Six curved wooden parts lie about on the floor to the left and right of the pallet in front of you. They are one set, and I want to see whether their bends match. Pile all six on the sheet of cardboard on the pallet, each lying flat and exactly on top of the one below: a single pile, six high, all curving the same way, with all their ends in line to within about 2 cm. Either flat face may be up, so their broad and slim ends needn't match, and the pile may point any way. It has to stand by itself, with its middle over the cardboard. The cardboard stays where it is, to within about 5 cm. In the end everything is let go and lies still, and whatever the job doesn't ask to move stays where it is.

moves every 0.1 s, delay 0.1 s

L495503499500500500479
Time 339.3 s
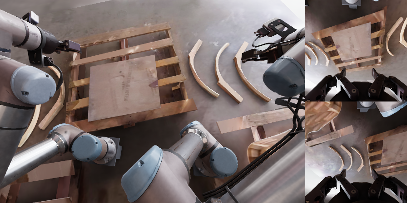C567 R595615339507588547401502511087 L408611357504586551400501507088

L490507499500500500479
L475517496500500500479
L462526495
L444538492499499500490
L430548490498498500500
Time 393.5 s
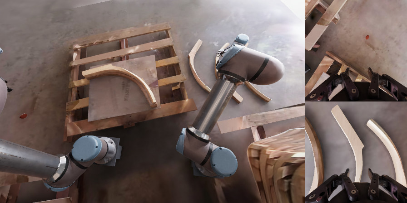C567 R636752429499600500400499494065 L280668348498600505432494573067

R496538501
R497538501
R498535501
R499533500
R500527500
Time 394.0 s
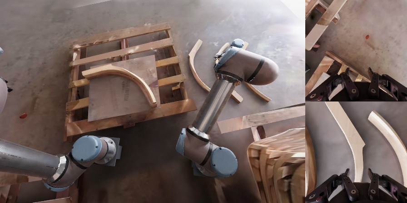C567 R635763429499600499400499493065 L280668349498600505432494573067

R500523500
R500515500500500500460
R500509501500500500460
R500504501500500500460
hold
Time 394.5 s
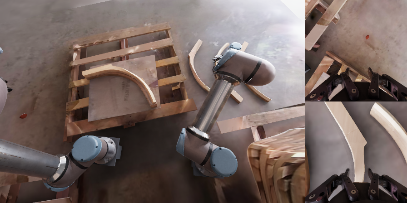C567 R635769429499600499400499493059 L280668349498600505432494573067

R500500501500500500460
R500500500500500500461
R500500500500500500464
R500500500500500500464
R500497500500500500464
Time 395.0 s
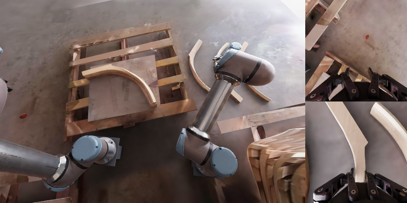C567 R635769429499600499400499493036 L280668349497600506432494573067

R500494500
R500484500
R500474500
R500453501
R500436501
R492418501
R484404501500501500490
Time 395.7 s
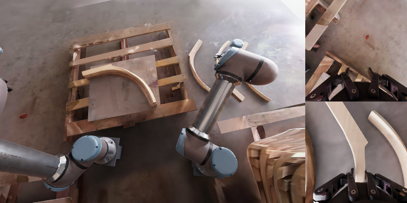C567 R635758429499600499400499493036 L280668349498600505432494573067

R467400501501505500490
R453400501501509500490
R436411500501516501490
R425421500501521501490
R417436500501527501490
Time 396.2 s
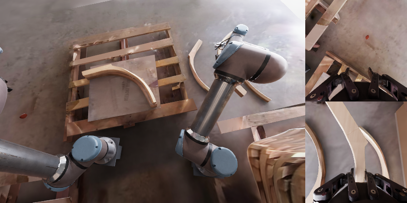C567 R622730430499600499400499503036 L280668349498600505432494573067

R412447500501531501490
R409456501501534501490
R408462501501536501490
R408465501501537501490
R408466500501537501490
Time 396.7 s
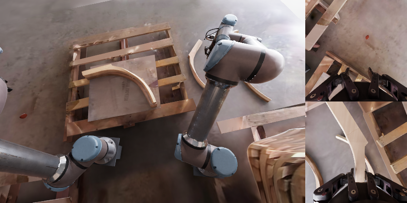C567 R595716431498600500407498536036 L280668349498600505432494573067

R407467500501537501490
R407468500501537501490
R407470500501537500490
R406472500501537500490
R406475500502537500490
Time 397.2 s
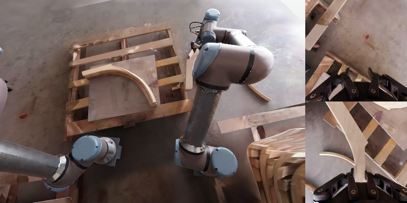C567 R567708432498600502427497568036 L280668349498600505432494573067

R406476501502537500490
R405478501502537500490
R405481501502537500490
R404483501502537500490
R404487501502537500490
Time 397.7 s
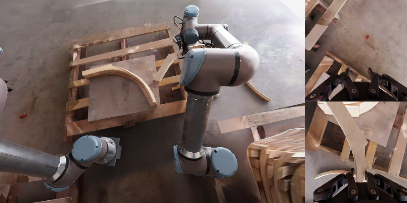C567 R539701433499600504459496591036 L280668349498600505432494573067

R403492501502537500490
R403494501502537500490
R403496501502537500490
R403497501502537500490
R401498500501536500490
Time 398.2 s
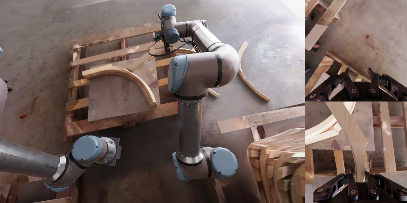C567 R510700434501600506496494600036 L280668349498600505432494573067

R398498500501534499490
R396499500501529499490
R396499500501525499490
R402499500501518500490
R409499500501512500490
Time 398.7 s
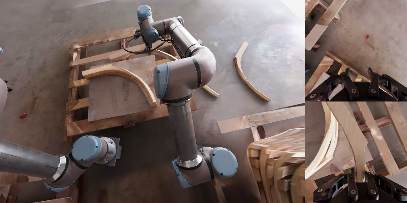C567 R482700436504600506525494597036 L280668349498600505432494573067

R423499500500507500490
R435499500500504500490
R451499500
R464498500
R478498500
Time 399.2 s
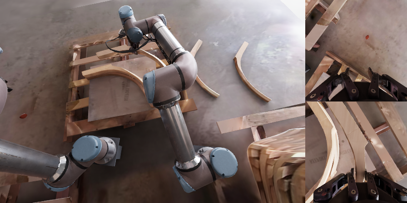C567 R460700436504600505533493594036 L280668349498600505432494573067

R487498500
R493499500
R497499500
hold
hold
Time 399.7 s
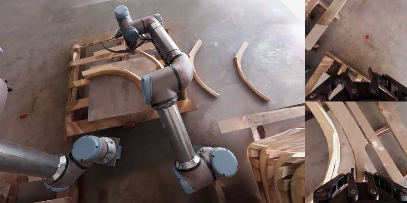C567 R455700436504600505533493594036 L280668349498600505432494573067

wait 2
R495499496
R490499491
R478501478
R466501466
R456502455
R449504448
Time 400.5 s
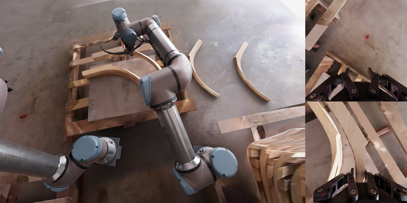C567 R451700432505600505533494594036 L280668349498600505432494573067

R446508444501499500490
R444512443
R450518449
R456524455
R469526468
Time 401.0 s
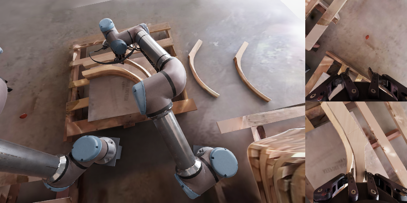C567 R433705415505600506533493594036 L280668349498600505432494573067

R479527479
R488524488
R494523494
R497517497
R499511499
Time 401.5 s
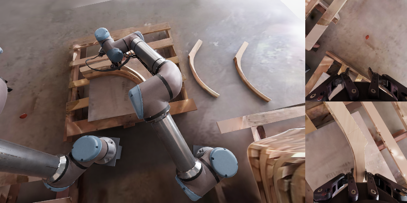C567 R428712410504600506533493594036 L280668349498600505432494573067

R500506499
R500503499
hold
hold
hold
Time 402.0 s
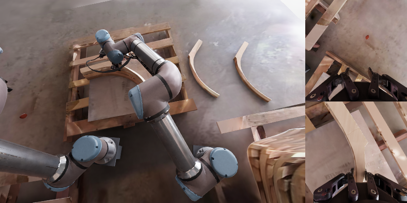C567 R428714410505600506533493594036 L280668349498600505432494573067

hold
R500501500
R500502500
hold
R500502500
R500503500
R500503500
R500503501
R500504501
R500500500
hold
R501499500
hold
R501499500500500500530
R500499500500500500530
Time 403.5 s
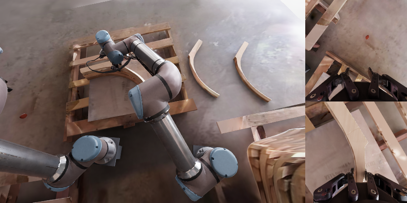C567 R428714410505600506533493594036 L280668349498600505432494573067

R500499500500500500530
R500499500500500500530
R500499500500500500525
R500499500500500500511
hold
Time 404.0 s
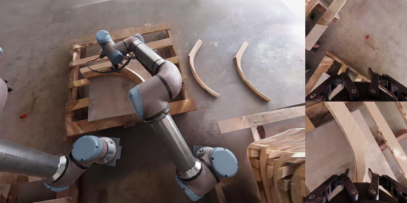C567 R428714410504600506533493594065 L280668349498600505432494573067

hold
R501492500
R501486500
R501467500
R502449501
R519435507500501500500
R537426513500502500500
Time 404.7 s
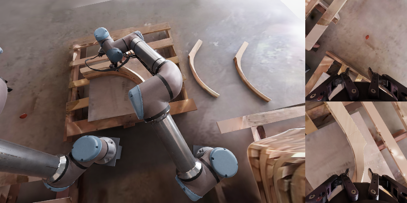C567 R428708410505600506533493594066 L280668349498600505432494573067

R562440522500507500500
R582456529500511501500
R596480532499517501500
R603497534499521501500
R606509535499525502500
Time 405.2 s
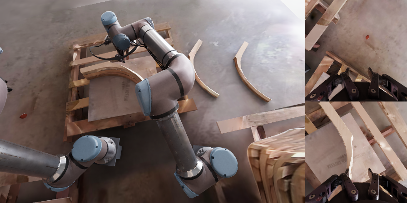C567 R450692417505600505542493590066 L280668349498600505432494573067

R607517535499527502500
R607521535499529502500
R607523535498529502500
R607524535498530502500
R607524535499530502500
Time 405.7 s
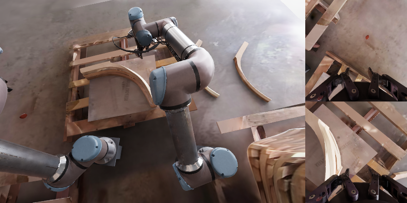C567 R482698426504600502566495575066 L280668349498600505432494573067

R607524535499530502500
R607524535499530502500
R607524535499530502500
R607525535499530502500
R607529535499530502500
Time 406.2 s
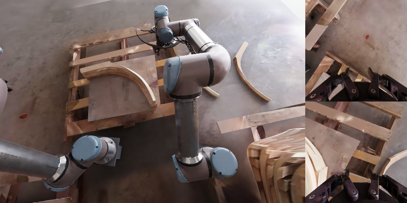C567 R514704436503600500586498550066 L280668349498600505432494573067

R607530535500530502500
R605536535500530502500
R603540535500530502500
R599550533500528502500
R596558532500526502500
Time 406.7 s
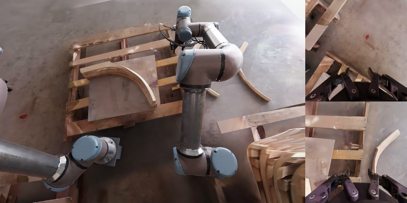C567 R543713445501600499597499524066 L280668349498600505432494573067

R588567529500521502500
R582574527500517502500
R570574523500511501500
R560573520500507501500
R547564515500504500500
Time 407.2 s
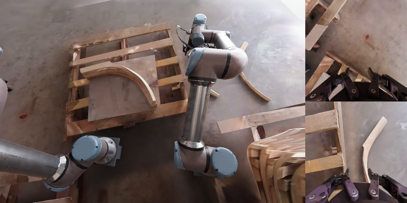C567 R571734453499600499600501503066 L280668349498600505432494573067

R538556512
R528543509
R521533507
R514521504
R508513503
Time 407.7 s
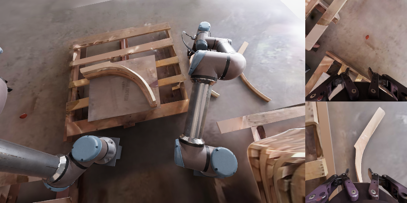C567 R580748456499600499600501501066 L280668349498600505432494573067

R505508501
R503505501
R502503501
R501502500
R501502500
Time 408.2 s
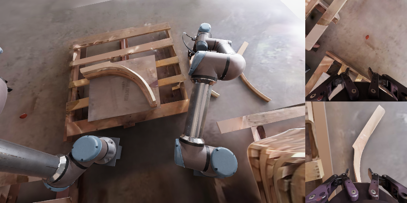C567 R581750456499600499600501501066 L280668349498600505432494573067

hold
R501502500
hold
hold
R501502500
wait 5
R500506500
R499511499
R498524498501499501500
R497534498
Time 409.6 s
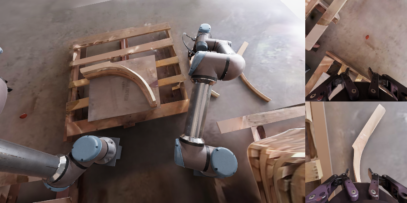C567 R581751456499600499600501501066 L280668349498600505432494573067

R497539497
R497539498
R498536498
R498534499
R498528500
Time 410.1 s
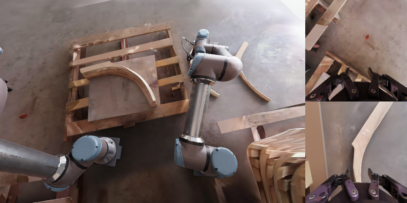C567 R581763456498600500600502502066 L280668349498600505432494573067

R499523500
R499516500500500500460
R499509500500500500460
R499505500500500500460
R499502500
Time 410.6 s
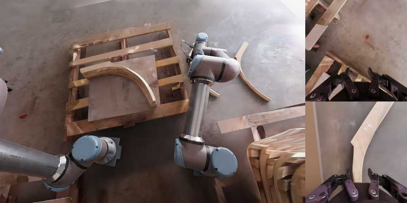C567 R580768456498600500600502502053 L280668349498600505432494573067

R499500500500500500460
R499500500500500500461
R499500500500500500464
R499500500500500500464
R499497500500500500464
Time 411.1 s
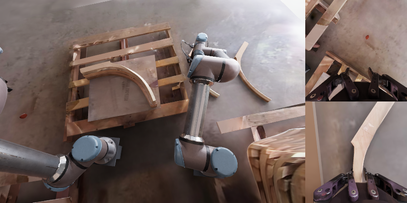C567 R580769456498600500600502502036 L280668349498600505432494573067

R499493500
R499483500
R499472500
R499450500
R499432500
R496412498501502500490
R492397497
R485391494501510500490
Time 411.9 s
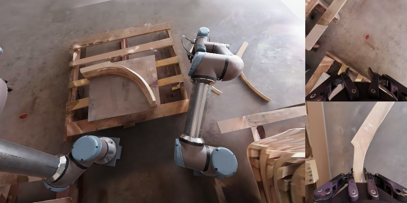C567 R580754456498600500600502502036 L280668349498600505432494573067

R479389491500517501490
R472396488500526501490
R468404486500532502490
R463413484501537502490
R459420482501540502490
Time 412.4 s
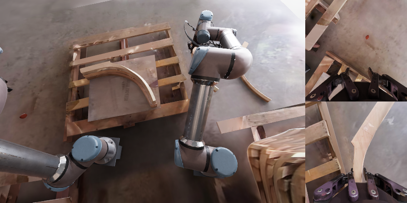C567 R572720453497600501598503479036 L280668349498600505432494573067

R454427480501542502490
R449432478501543502490
R444440476501544502490
R439446474501544501490
R435454472501544501490
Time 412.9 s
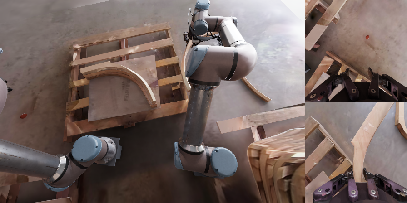C567 R559702448497600503582504442036 L280668349498600505432494573067

R431460471502544501490
R429467470502544501490
R427473469502544501490
R425479469502544501490
R424485468502544501490
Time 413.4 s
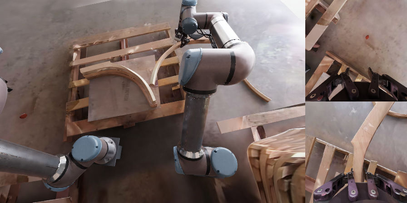C567 R536691439498600506543506410036 L280668349498600505432494573067

R424489467502543501490
R424493467502543500490
R424495467503543500490
R423496467503544500490
R422496467503544500490
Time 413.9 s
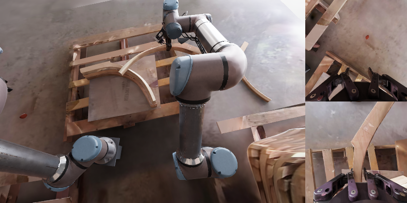C567 R513689430501600508499508400036 L280668349498600505432494573067

R421496466503543500490
R417497465502539500490
R414497463502535500490
R415497464501527500490
R418499465501520500490
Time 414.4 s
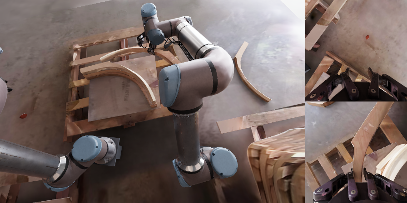C567 R488688421505599509459510409036 L280668349498600505432494573067

R429499470501512500490
R438499474500507500490
R454499480500504500490
R466499485
R478499490
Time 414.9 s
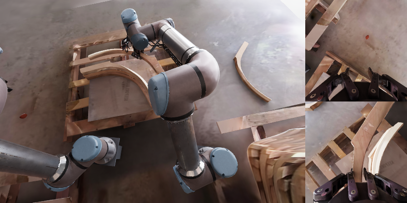C567 R469688414506599509450511414036 L280668349498600505432494573067

R487499494
R493499497
R497499498
R499499499
hold
